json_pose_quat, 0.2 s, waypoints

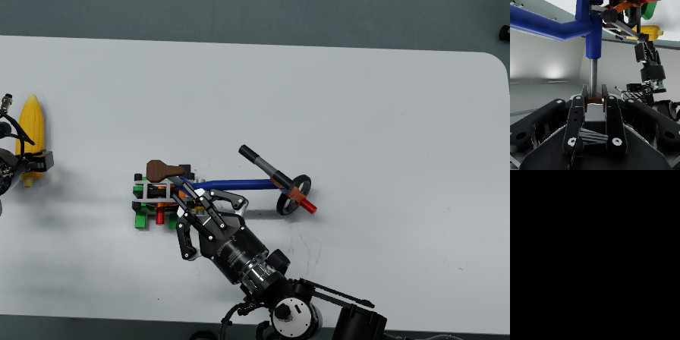R 384 88 188, 73 67 -14, -68 70 -22, 22. L 496 416 42, 50 4 -86, 7 -100 0, 71. Camera 158 -27 1044, 30 0 -95, 1 -100 0
{"right": {"position": [0.384, 0.088, 0.188], "rotation": [0.633, -0.351, 0.669, 0.168], "gripper": 0.022}, "left": {"position": [0.496, 0.416, 0.042], "rotation": [0.011, -0.965, -0.034, -0.260], "gripper": 0.071}}

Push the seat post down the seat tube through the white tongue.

{"right": {"gripper": 0.023}, "left": {"position": [0.498, 0.415, 0.033], "rotation": [0.010, -0.965, -0.034, -0.259], "gripper": 0.072}}
